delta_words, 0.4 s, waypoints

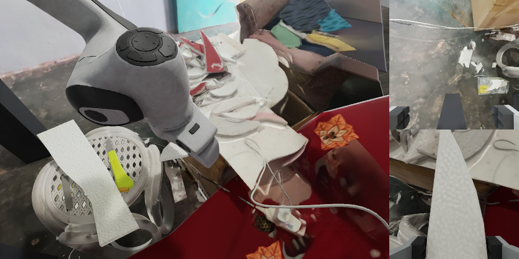R -32 393 273, 9 98 17, 76 4 -65, 54. L -588 181 759, -2 100 -2, 43 -1 -90, 78. Camera 492, 0 78 63, 100 0 0

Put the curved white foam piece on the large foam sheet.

R right 118 down 29 away 23 tipaway 2 cw 31 tipleft 2 close 4
